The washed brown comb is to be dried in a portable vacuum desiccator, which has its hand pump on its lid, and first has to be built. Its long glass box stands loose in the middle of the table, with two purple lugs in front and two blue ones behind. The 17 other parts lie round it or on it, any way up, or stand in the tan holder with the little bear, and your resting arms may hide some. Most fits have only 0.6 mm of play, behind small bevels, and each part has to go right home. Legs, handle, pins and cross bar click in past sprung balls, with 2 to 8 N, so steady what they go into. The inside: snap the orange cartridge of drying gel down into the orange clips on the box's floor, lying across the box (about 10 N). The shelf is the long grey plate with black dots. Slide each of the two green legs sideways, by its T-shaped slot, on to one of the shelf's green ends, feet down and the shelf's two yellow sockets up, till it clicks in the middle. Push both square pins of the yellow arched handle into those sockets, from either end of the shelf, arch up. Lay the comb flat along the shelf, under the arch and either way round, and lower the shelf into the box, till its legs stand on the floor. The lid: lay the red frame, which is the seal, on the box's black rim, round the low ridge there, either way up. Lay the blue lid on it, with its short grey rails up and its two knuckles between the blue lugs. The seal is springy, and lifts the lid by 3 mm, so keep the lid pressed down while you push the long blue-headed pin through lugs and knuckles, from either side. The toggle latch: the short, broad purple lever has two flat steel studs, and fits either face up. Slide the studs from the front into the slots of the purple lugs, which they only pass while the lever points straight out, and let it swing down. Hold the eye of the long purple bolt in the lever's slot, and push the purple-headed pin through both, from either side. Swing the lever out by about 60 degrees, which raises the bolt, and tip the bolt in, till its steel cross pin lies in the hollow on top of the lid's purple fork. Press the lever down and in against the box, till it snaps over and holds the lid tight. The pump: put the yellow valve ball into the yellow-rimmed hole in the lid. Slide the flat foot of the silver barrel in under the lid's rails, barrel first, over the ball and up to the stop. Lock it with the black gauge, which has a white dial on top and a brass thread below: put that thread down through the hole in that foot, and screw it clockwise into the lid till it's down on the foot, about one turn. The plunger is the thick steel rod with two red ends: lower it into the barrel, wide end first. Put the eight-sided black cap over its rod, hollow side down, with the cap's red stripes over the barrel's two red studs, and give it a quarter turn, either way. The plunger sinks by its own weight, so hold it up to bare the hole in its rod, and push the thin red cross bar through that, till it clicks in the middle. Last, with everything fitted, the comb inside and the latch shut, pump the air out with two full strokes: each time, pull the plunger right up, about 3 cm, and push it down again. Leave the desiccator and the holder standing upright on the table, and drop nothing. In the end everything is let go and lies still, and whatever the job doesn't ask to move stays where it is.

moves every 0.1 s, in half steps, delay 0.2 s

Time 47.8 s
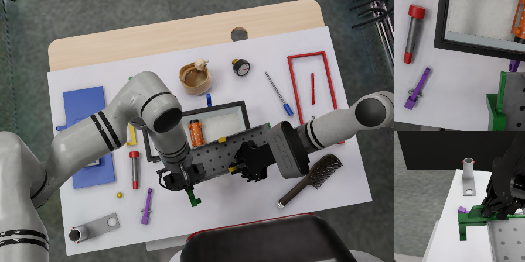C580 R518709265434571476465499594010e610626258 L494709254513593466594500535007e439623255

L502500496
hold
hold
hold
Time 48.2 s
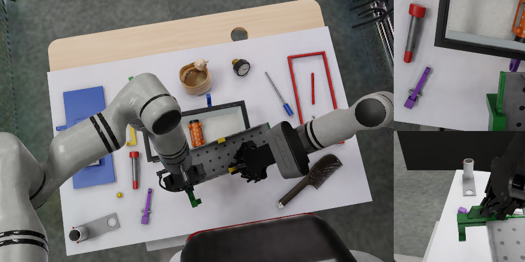C580 R517709265434571476465500594010e610626258 L494709254513593466594499535007e439624255

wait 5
L498498500500502500516
L496496502500500500516
L494496501500500500513
R506504497 L492498503
R506502497 L489482509
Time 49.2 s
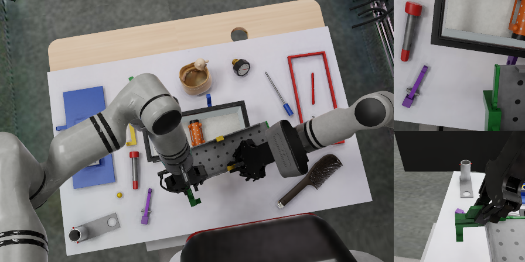C580 R517709266433571477466499594010e610626258 L495708253514593466594498534020e439623255

R504502498 L486466517502502502500
R502502498 L478484520524522496478
R502502498 L472506515543544488478
L467528511550550485489
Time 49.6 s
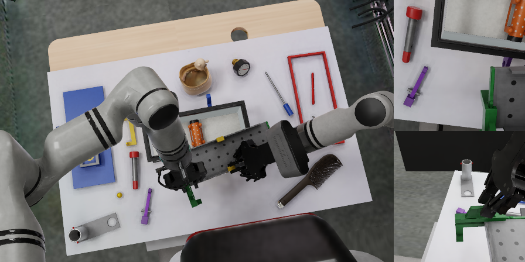C580 R517709265434571476466499594010e610626258 L495704255514594469595495530017e436622255

L468538515554550485500
L469542511554552485500
L469542509554552485500
L473526505531526493500
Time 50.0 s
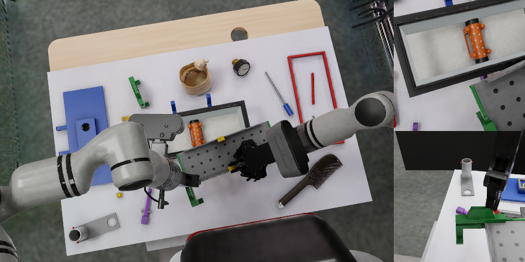C580 R517709265434571476466499594010e610626258 L492709257521598499597479487000e424623247

L480510502508502501500
L491500507
L489502505
R502500500498516500491 L489502505
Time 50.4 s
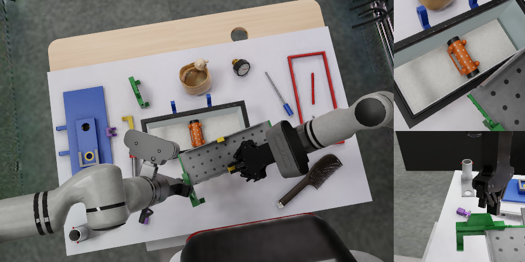C580 R517709265434571476466499594010e611626257 L489714257528595512591477466000e415625238

R502498502498532500491 L489502505
R506500503498538498491 L489502505
R506500505500538498491 L489502505
R506500505502536500491 L492502503
